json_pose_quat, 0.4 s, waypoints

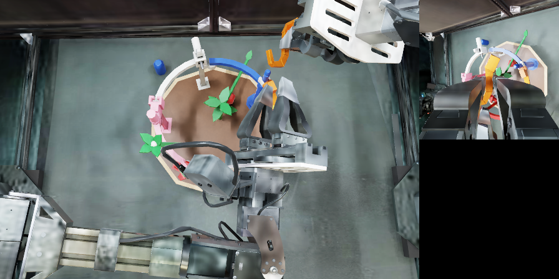R 217 -99 329, 35 51 -79, -2 -84 -55, 7. L 157 -78 317, 99 -8 8, 11 53 -84, 28. Camera 2 5 718, 22 1 -98, -1 -100 -1
{"right": {"position": [0.217, -0.099, 0.329], "rotation": [0.280, -0.943, 0.059, -0.167], "gripper": 0.007}, "left": {"position": [0.157, -0.078, 0.317], "rotation": [0.631, -0.302, 0.607, -0.377], "gripper": 0.028}}

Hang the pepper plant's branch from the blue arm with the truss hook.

{"right": {"position": [0.199, -0.097, 0.325], "rotation": [0.283, -0.943, 0.059, -0.165], "gripper": 0.000}, "left": {"position": [0.161, -0.073, 0.331], "rotation": [0.632, -0.312, 0.598, -0.383], "gripper": 0.029}}
